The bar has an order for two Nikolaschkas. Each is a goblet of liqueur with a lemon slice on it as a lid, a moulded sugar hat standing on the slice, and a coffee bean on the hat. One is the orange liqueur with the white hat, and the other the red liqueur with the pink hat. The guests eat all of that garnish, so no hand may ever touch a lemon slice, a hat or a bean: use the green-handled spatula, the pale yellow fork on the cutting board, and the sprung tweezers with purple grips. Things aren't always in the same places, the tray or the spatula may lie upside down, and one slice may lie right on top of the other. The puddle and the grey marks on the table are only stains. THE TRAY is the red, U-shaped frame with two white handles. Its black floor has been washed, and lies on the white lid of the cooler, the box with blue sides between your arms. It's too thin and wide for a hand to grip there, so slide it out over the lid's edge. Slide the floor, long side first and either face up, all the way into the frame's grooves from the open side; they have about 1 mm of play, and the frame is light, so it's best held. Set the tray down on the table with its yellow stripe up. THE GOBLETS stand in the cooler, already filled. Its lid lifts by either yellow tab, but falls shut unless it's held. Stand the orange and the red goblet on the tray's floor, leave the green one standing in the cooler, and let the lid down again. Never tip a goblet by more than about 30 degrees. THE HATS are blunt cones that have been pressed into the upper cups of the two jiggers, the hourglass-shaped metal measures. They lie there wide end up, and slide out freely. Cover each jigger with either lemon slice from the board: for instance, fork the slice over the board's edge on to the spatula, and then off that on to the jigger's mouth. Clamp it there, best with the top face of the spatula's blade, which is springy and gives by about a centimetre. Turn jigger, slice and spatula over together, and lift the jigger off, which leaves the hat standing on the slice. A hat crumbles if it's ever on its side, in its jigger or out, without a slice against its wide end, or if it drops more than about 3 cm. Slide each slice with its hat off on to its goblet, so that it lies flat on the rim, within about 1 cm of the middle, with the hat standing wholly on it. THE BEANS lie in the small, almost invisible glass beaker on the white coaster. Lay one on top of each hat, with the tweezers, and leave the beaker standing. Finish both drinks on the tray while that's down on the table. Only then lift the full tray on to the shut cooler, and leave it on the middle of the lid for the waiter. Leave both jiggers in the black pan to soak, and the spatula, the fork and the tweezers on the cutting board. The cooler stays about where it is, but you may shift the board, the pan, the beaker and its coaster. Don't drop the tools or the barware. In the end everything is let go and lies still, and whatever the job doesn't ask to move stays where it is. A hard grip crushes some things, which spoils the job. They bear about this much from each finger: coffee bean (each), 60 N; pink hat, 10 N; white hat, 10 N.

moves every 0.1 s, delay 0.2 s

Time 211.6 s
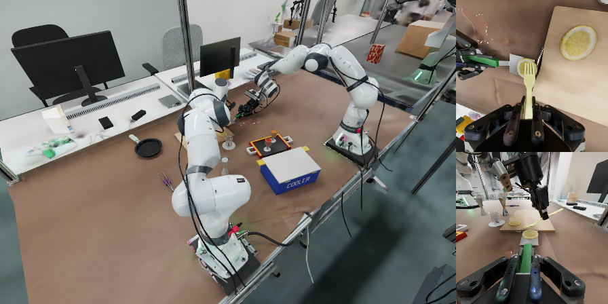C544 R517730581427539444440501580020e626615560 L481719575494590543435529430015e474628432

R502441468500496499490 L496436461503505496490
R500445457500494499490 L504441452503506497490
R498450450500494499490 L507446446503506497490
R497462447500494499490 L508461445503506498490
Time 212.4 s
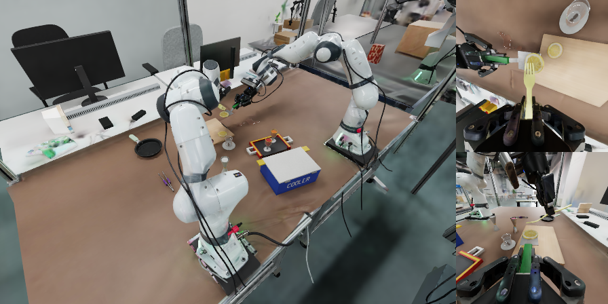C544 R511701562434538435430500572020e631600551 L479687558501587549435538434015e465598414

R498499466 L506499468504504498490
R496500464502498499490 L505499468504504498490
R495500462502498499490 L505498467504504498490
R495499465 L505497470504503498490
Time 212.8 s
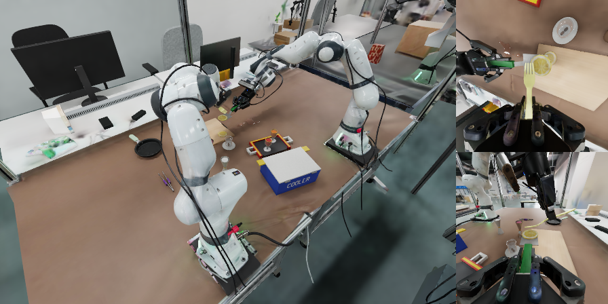C544 R508700551437537432427501569020e630599548 L481687550504586551435541436015e465591408

R493500461502498499490 L503498467504503499490
R492500458502498499490 L502497465505504499490
R491500460501498500490 L502497466505504499490
R489501458501498500490 L498500460505503499490
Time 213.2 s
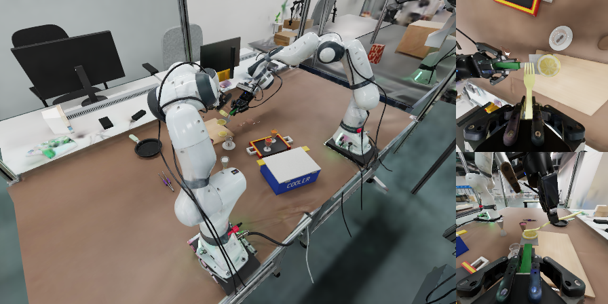C544 R506700540440538430424501565020e629599545 L482688543507585553436544438015e464588403

R487502458501498500490 L494502456505503499490
R486503461 L492502456505503499490
R484505468501500500490 L489505460505503499490
R483508476 L488506467505503500490
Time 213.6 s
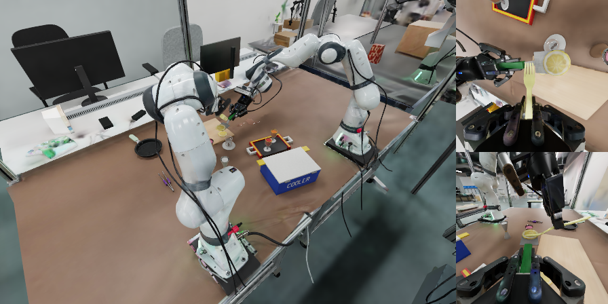C544 R504700527444538427421501561020e628599541 L482690533511583555436548440015e463584398

R482509483 L490507474505503500490
R483510489 L493504482505503500490
R484510491 L496501486504503501490
R484509492500503501490 L497499490504503501490
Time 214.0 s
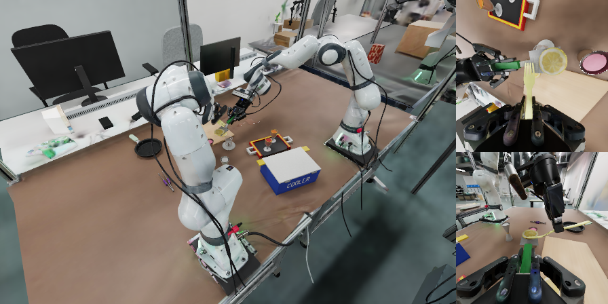C544 R502702521445539426420501560020e627600539 L478694525512582556437550441015e460583394

R485507492500503501490 L498499492504503501490
R485506492500503501490 L497499492504503501490
R485506492500504501490 L497499492504503501490
R485506492500504501490 L496500492504503502490
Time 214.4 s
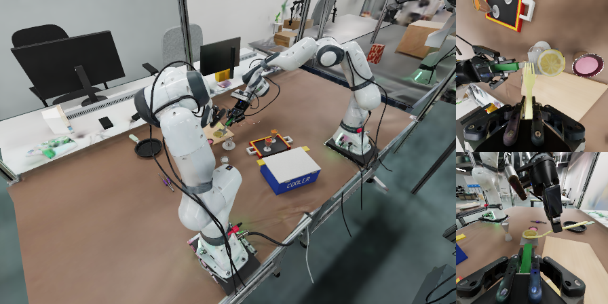C544 R500703519446539426419501559020e625602539 L477696522513582556437550441015e459583393

R486506493500504501490 L496499493504503502490
R487505495500504501490 L497498495504503502490
R488504496499504501490 L498496497504503502490
R489502497499504501490 L499495498504503502490
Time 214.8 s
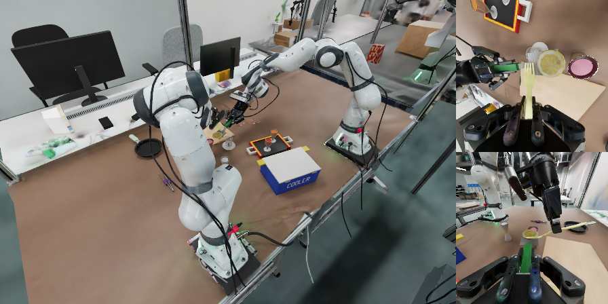C544 R499704518446540426419501559020e624603539 L476698521513582556437551441015e459583393

R489502498499504501490 L499494499504503502490
R490502498499504501490 L499494499504503502490
R490502497499504501490 L499494499504503502490
R490502497499504501490 L499494499504503502490
R490502497499504501490 L499494499504503502490
R490502497499504501490 L499496498503502502490
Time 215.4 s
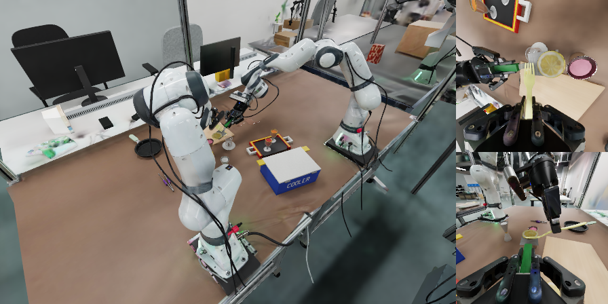C544 R499705517446540426419501559020e624603538 L476697521513581557437551442015e459583393

R490502497500504501490 L499497497
R491502498500503501490 L499498497
R494501498 L499498498
R495500500 L499497498
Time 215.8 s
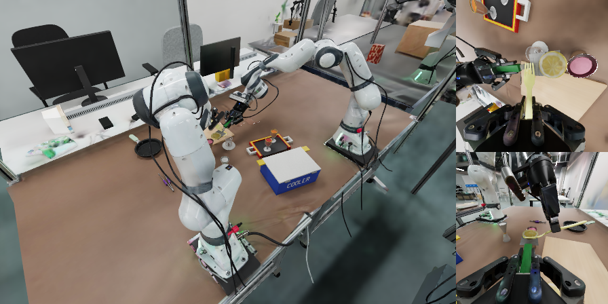C544 R497705517445540427420501561020e624604538 L476697521513580558436552444015e459583393

R496500500 L499497499
R497500500 L499497499
R497500500 L499497499
R497500500 L499497499
R497500500 L499497499
R497500500 L499498499
R497500500 L500498498
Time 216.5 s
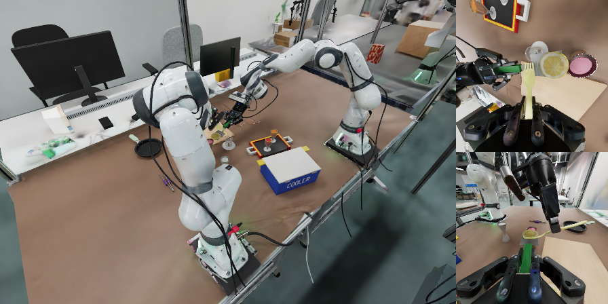C544 R497705517444539427421501561020e623604538 L476697521513580559435552444015e459582393

hold
hold
hold
hold
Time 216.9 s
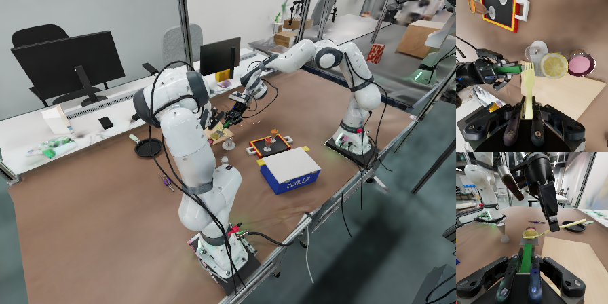C544 R496705517444539427421501562020e623604538 L475696520512580559435551444015e460582392

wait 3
R499501498 L500504498
R499502497 L500507495501499500490
R499502497 L500508495
R499502498 L501509496
L502509498
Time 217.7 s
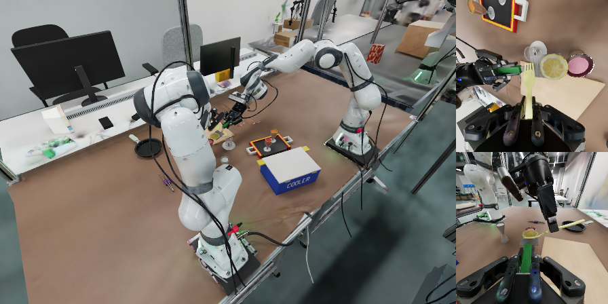C544 R496705516443539427421501562020e623604538 L475698519512579560434552445015e460582393

L502508500
L502509501
L502510501
L503508501
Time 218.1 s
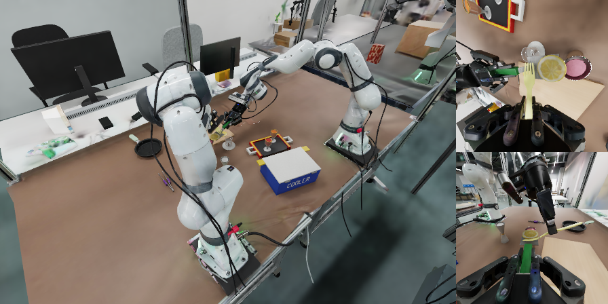C544 R495706516443539427421501562020e623605538 L475700518512579560434551445015e461582394

L503506501
L503505501
L503505501
L503504501
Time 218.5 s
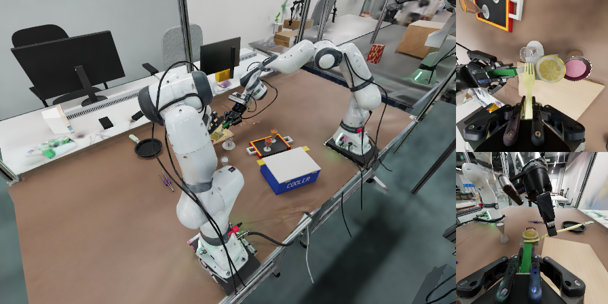C544 R495706516443539428421500562020e623605538 L475701518511579560434551445015e462583395

L503505501
L503505501
L503504501
L504504501
L504504501
L504504501
L503504501
L503504501
L503504501
L502504501
L502504501
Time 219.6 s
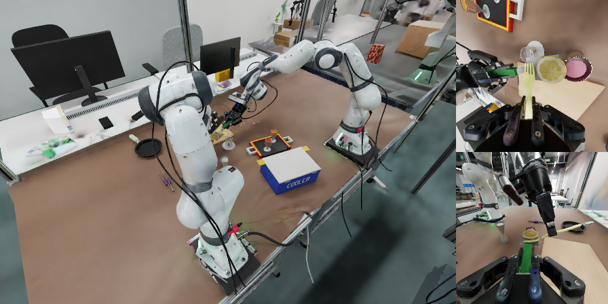C544 R495706516443539428421500562020e623605538 L475701518511579560434551445015e462583395

L502504501
L502504501
L502504501
L502504501
L502504501
L501503501
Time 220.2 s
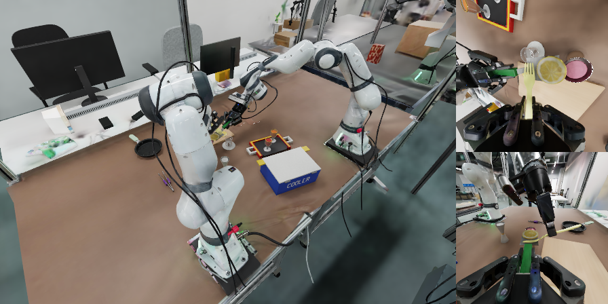C544 R495706516443539428421500562020e623605538 L475701518512579560435551444015e462583395

L501503501
L501503501
L501503501
L501503501
L501503502
L501503502
L501502502
L498503498
L495503494
L491503490
L488503487
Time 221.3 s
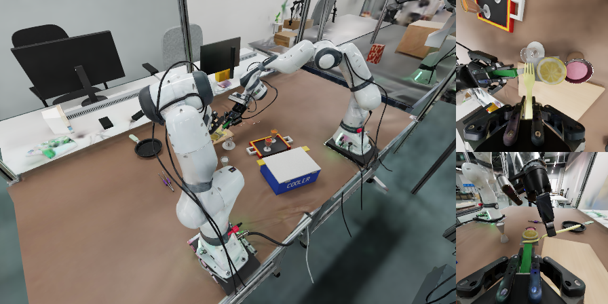C544 R495706516443539428421500562020e623605538 L475701518512579560435551444015e462583395

L487503484
L488502483
L492501487
L493501488
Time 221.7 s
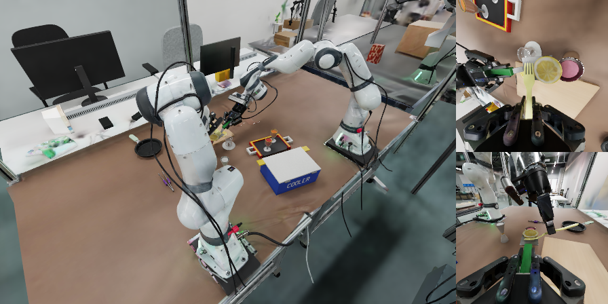C544 R495706516443539428421500562020e623605538 L472702515511579560435552444015e460582394

L494500489
L495500488
L494499488
L493499488
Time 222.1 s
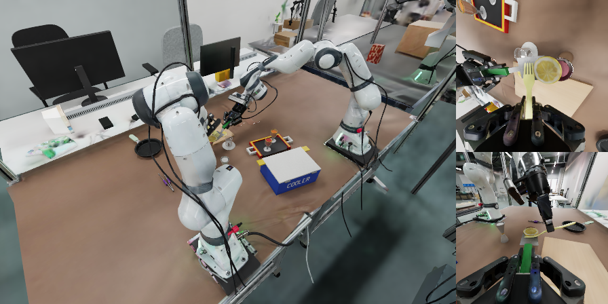C544 R495706516443539428421500562020e623605538 L470702513512579560435552444015e458582392

L493499488
L494499489
L496498492
L498498494
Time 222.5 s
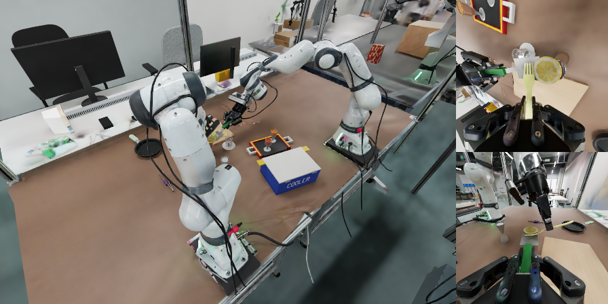C544 R495706516443539428421500562020e623605538 L468703511512579560435552444015e457582391

L499497495
L499497496
L499497496
L499497496
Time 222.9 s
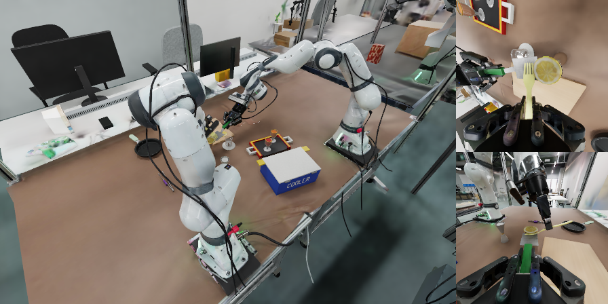C544 R495706516443539428421500562020e623605538 L468703510512579560435552444015e457582390

L499498496
L499498496
L499498496
L500498496
L500498497
L500498497
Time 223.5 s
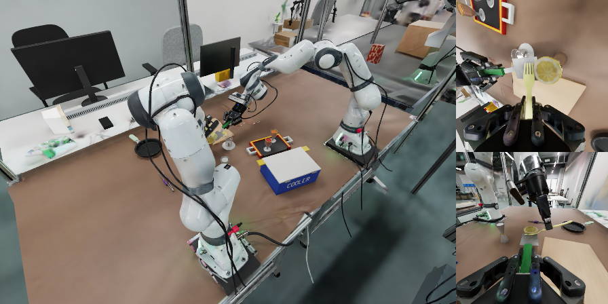C544 R495706516443539428421500562020e623605538 L468703510512579560435552444015e456582390

L500498497
L499498497
L499498497
L499498497
L499498497
L499498497
L499499497
L499499498
hold
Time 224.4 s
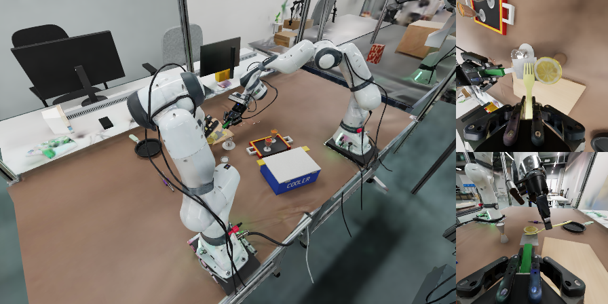C544 R495705516443539427421500562020e623605538 L468702510512579560435552444015e456582389

hold
hold
hold
hold
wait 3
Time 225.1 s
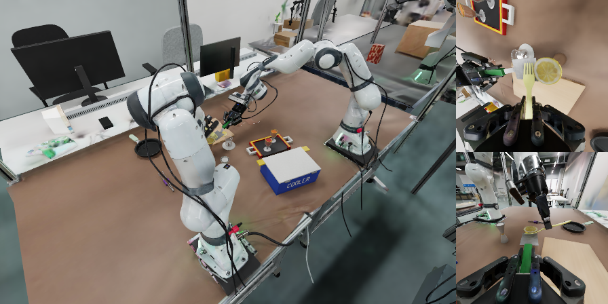C544 R495705516443539427421500562020e623605538 L468702510512579560435552444015e456582389

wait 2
L498501498
L497501497
L497501497
L498500498
R501504500
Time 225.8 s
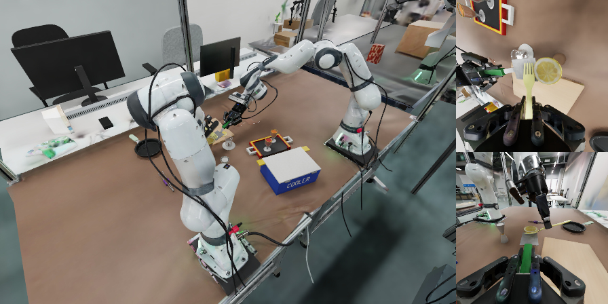C544 R495705516443539427421500562020e623605538 L467702509512579560435552444015e456581389

R502507501
R504509504
R507510508
R511510512
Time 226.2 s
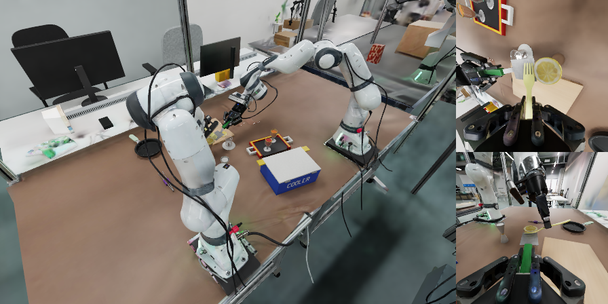C544 R496705516443539427421500562020e623605538 L467702509512579560435552444015e456581388

R513509514
R511507510 L501498502
R508505506 L502497503
R506504501 L503495505
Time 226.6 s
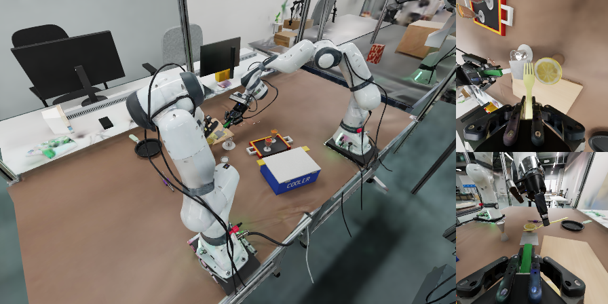C544 R498707520443538428422501562020e623605539 L467702508512579559435552444015e456581388

R505504499 L503494506
R508504501 L502492506
R510504504 L500491506
R512504507 L499491506
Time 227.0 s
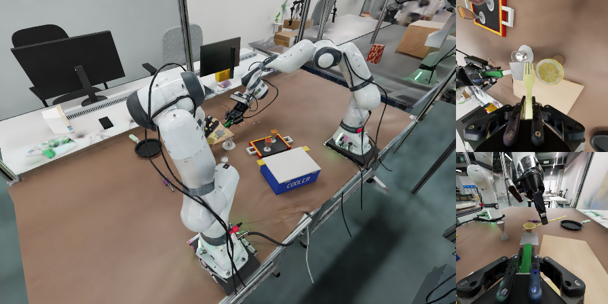C544 R498707521443538427422501562020e624605540 L468701509512580559434551445015e457581388

R513504508 L499491506
R514503509 L499491506
R514503509 L500491506
R513504507 L499491506
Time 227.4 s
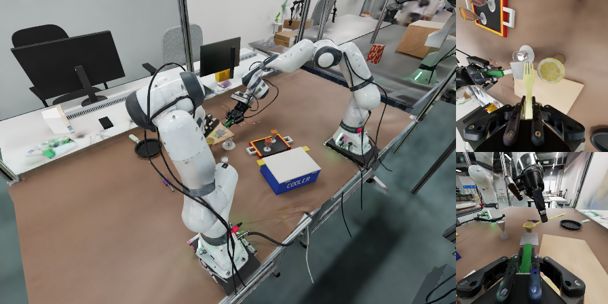C544 R499707523442538428422501563020e624604541 L469699509512580559434551445015e456580386

R511504505 L499493506
R510505502 L499494506
R509505501502498500490 L499495506
R508505500502498500490 L499496506
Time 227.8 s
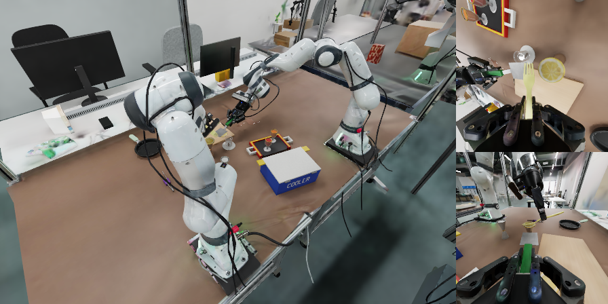C544 R501707524442537428422501563020e625604542 L469698509512580559434551445015e456580385

R508505501 L499496506
R507504501 L499496506
R507504501 L499496507
R506504501 L499496506
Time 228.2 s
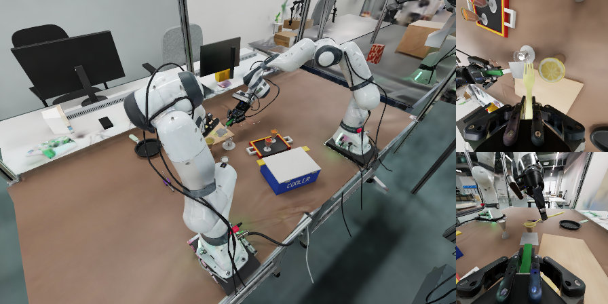C544 R501707524442537427422500562020e625603542 L469698509512580559434550445015e456580385

R505503501 L499496506
R505503501 L499496506
R505503501 L499496506
R505503501 L499496506
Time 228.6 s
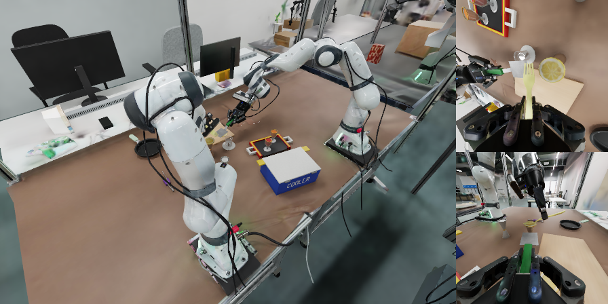C544 R501707524442537427422500562020e625603542 L469698509512580559434551445015e456580385

R505503501 L499496506
R505503501 L499496506
R504502501 L500497505
R503502500 L500499504
R502501499 L501500502
R502502498
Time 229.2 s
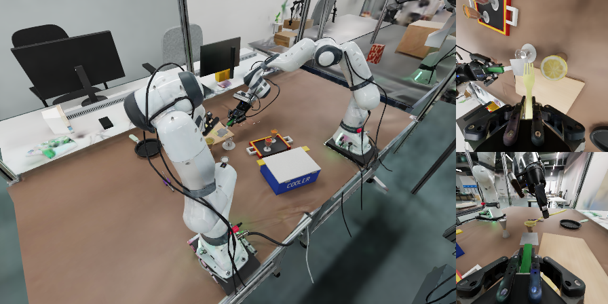C544 R502707525442537428422500562020e625603542 L468697510512580560435551444015e456580385

R502502498
R502502498
R501502498
R501501498
R501501498
R501501498
R501502498
R501502498
R501502498
R500502498
R500501498
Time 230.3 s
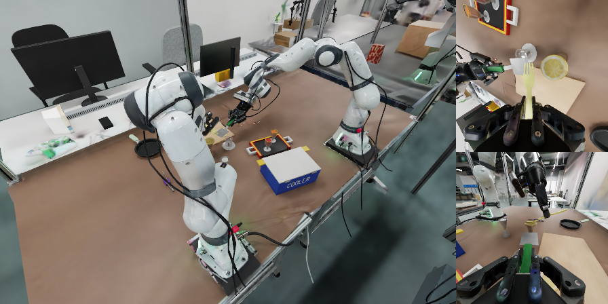C544 R503708525442538427422499562020e625603542 L468697510512579560435551444015e456580385

R500501498
hold
R500501499
R507493507 L498493501500499499490
R513484515500500498490 L498484501500497498490
R515478517495504494490 L496479502498491495490
R514474516489508489490 L493477502497486492490
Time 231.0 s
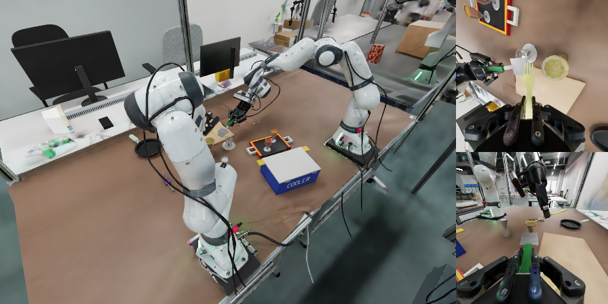C544 R504707526443538427421499561020e626602542 L469696511512580559436552443015e456580384

R512475511484511485490 L491478502495481489490
R509478507482512483490 L490478502494478488490
R506481505481513483490 L491478502494477487490
R504482504480513483490 L491478501494477488490
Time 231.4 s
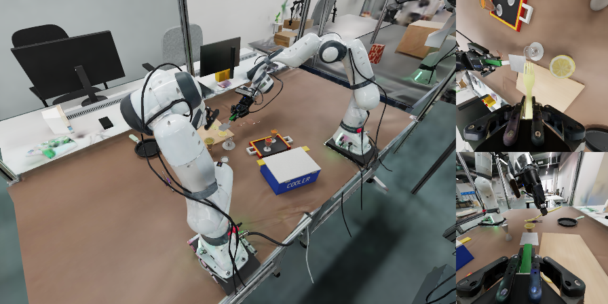C544 R507699530441537428427514567020e630597543 L467690512510581558451554432015e455578381

R502481504479514483490 L490478500494476488490
R501479505479515483490 L489478500493476488490
R499478506479516483490 L488478499493476489490
R499477505478516484490 L488478500493476489490
